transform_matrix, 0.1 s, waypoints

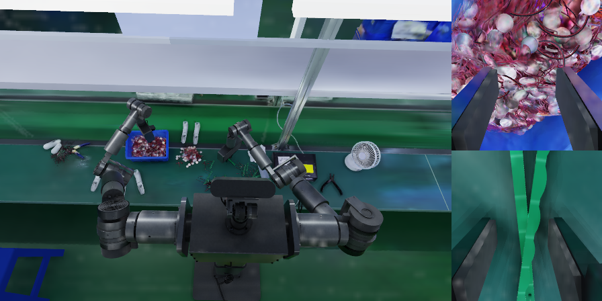R 505 19 14, 3 5 -100, 73 -69 -1, 27. L 561 467 129, 1 0 -100, -82 -58 -1, 30. Camera -174 49 1324, 49 -1 -87, 1 -100 2
right matrix: 0.685 0.728 0.029 0.505 0.726 -0.686 0.046 0.019 0.054 -0.010 -0.999 0.014; gripper: 0.027
left matrix: 0.578 -0.816 0.007 0.561 -0.816 -0.578 0.005 0.467 0.000 -0.008 -1.000 0.129; gripper: 0.030

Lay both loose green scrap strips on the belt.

right matrix: 0.689 0.725 0.026 0.506 0.724 -0.689 0.037 0.017 0.045 -0.006 -0.999 0.013; gripper: 0.026
left matrix: 0.574 -0.819 0.003 0.559 -0.819 -0.574 0.002 0.467 0.000 -0.003 -1.000 0.126
